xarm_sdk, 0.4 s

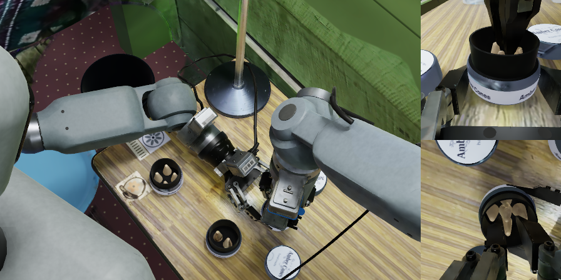R 358 -169 48, 0 0 -100, -23 97 0, 16. L 360 -171 14, -16 -95 -27, -98 17 -1, 62. Camera 22 -237 960, 37 25 -89, 55 -83 0
right.set_servo_cartesian([357.9, -168.7, 48.1, 179.9, -0.1, -166.7])
right.set_gripper_position(134)
left.set_servo_cartesian([359.6, -170.7, 13.8, -178.5, -74.4, -101.4])
left.set_gripper_position(519)

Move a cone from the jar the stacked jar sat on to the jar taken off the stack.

right.set_servo_cartesian([359.4, -170.0, 35.7, 180.2, 0.0, -166.8])
right.set_gripper_position(131)
left.set_servo_cartesian([359.7, -170.6, 13.8, -178.5, -74.3, -101.4])
left.set_gripper_position(460)
